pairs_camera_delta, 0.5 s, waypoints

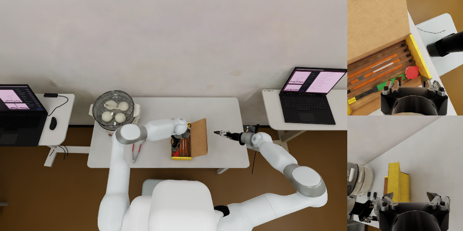R 304 123 1276, -60 -6 80, 75 29 59, 89. L 20 244 1353, -1 64 77, -44 69 -58, 49. Camera 1413, 0 -43 -90

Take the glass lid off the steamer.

R: position x=+7 y=+42 z=+69 rotation rx=-0.9 ry=+0.7 rz=+0.1 grip=+1 | L: position x=-27 y=-46 z=-53 rotation rx=+2.2 ry=-3.0 rz=-0.1 grip=+5
